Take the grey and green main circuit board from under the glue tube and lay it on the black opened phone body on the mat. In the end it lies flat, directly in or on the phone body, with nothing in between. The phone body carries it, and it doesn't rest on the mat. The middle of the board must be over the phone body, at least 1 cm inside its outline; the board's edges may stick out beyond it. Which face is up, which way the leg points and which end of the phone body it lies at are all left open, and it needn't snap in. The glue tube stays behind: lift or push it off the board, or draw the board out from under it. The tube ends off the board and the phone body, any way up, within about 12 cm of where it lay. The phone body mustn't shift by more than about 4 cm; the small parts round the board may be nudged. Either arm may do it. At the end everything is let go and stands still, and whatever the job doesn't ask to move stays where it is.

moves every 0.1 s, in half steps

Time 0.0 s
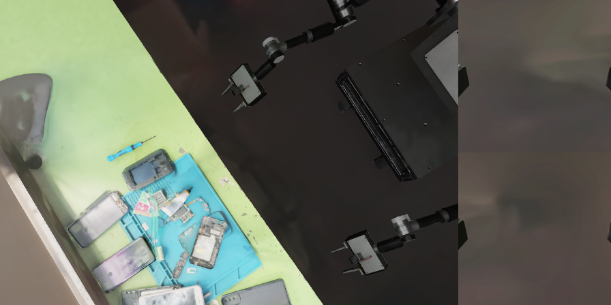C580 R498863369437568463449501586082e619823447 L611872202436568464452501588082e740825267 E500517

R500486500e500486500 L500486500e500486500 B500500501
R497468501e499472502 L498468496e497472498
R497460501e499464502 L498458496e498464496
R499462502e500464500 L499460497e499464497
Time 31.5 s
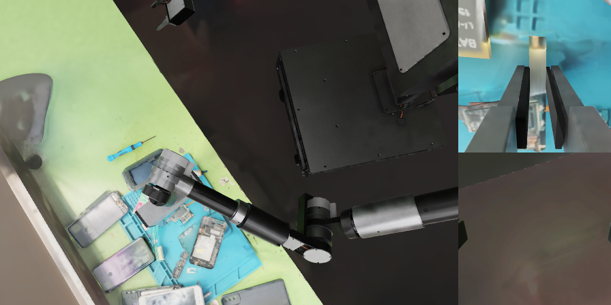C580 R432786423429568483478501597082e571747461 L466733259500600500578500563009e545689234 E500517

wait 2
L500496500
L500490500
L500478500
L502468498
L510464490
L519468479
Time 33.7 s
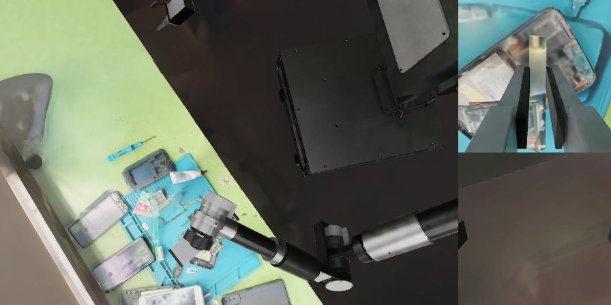C580 R432786423429568483478501597082e571747461 L486726240500600500578500563009e558698218 E500517

L500514498
L500520498
L500518498
L500514500
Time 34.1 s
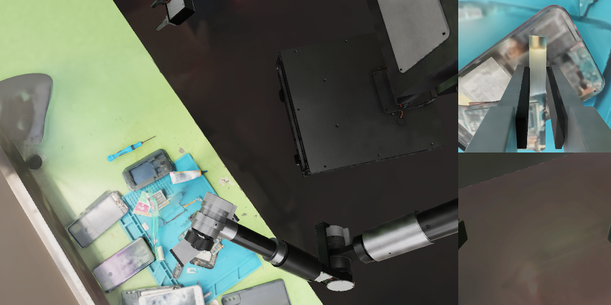C580 R432786423429568483478501597082e571747461 L486730240500600501578500563009e559700218 E500517

L500510500
L500506500
hold
hold
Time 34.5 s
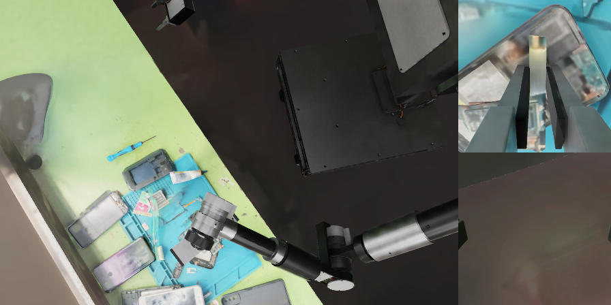C580 R432786423429568483478501597082e571747461 L486731240500600501578500563009e560701218 E500517

hold
hold
L500498500500500500514
L500498500500500500512
L500500500
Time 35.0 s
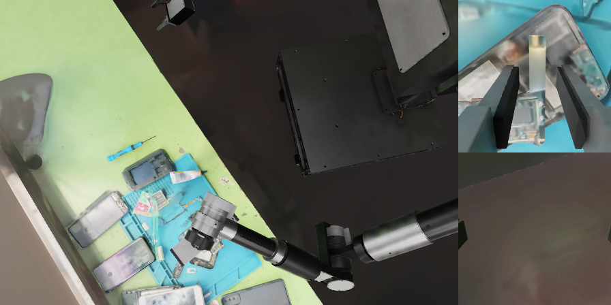C580 R432786423429568483478501597082e571747461 L486731240500600501578500563021e559700218 E500517

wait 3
L500486500
L500474500
L500450500
L500428500
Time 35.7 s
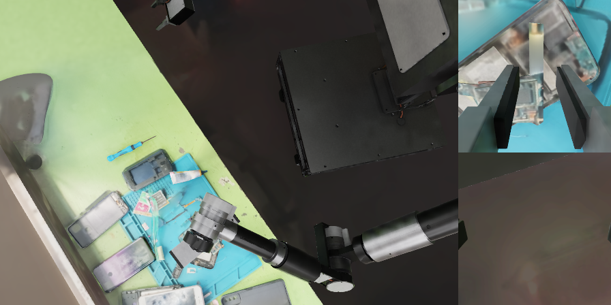C580 R432786423429568483478501597082e571747461 L487725239501600500578499563021e558697218 E500517

L498418500
L498418502
L498440502
L498460502
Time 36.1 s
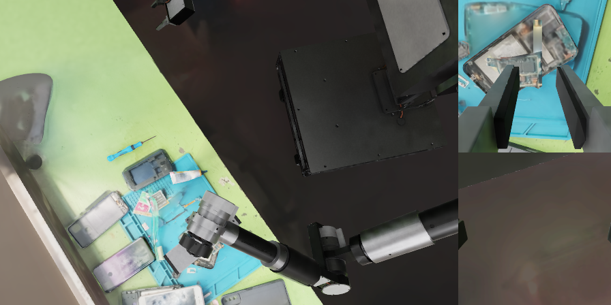C580 R432786423429568483478501597082e571747461 L487711239500600500578500563021e553690218 E500517

L498482500
L498494500
hold
hold
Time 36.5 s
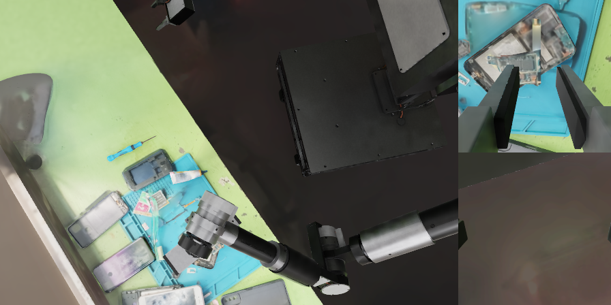C580 R432786423429568483478501597082e571747461 L487710239500600500578500563021e553689218 E500517

hold
hold
hold
hold
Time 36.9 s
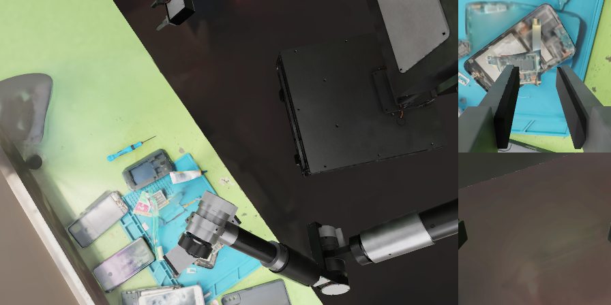C580 R432786423429568483478501597082e571747461 L487710239500600500578500563021e553689218 E500517

hold
hold
hold
hold
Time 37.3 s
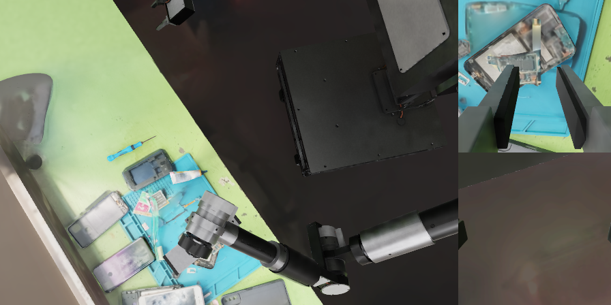C580 R432786423429568483478501597082e571747461 L487710239500600500578500563021e553689218 E500517

hold
hold
hold
hold
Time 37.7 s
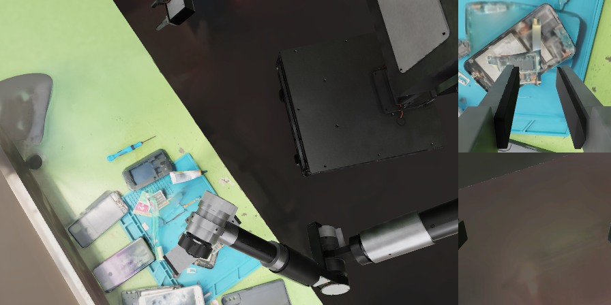C580 R432786423429568483478501597082e571747461 L487710239500600500578500563021e553689218 E500517

done
